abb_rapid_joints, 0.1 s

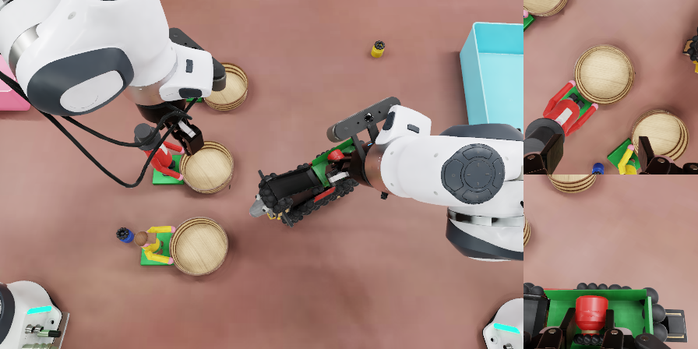R joints 12 -8 35 -155 -49 176 66, 307 -131 176, 41 27 -87, 52 -85 -1, 29. L joints -73 -10 23 -135 5 124 -10, 314 179 252, -1 2 -100, -67 -74 -1, 68. Camera -4 -1 896, 36 3 -93, 3 -100 -2
T_ROB_R: MoveAbsJ [12.3,-7.7,35.4,-154.6,-49.1,175.7,66.4], vmax, fine, tool0;
T_ROB_R: g_MoveTo 28.9;
T_ROB_L: MoveAbsJ [-73.1,-10.1,23.3,-135.3,4.8,124.0,-10.0], vmax, fine, tool0;
T_ROB_L: g_MoveTo 68.5;

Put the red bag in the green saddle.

T_ROB_R: MoveAbsJ [12.1,-8.5,35.6,-154.9,-49.5,175.6,66.9], vmax, fine, tool0;
T_ROB_R: g_MoveTo 0.0;
T_ROB_L: g_MoveTo 68.1;
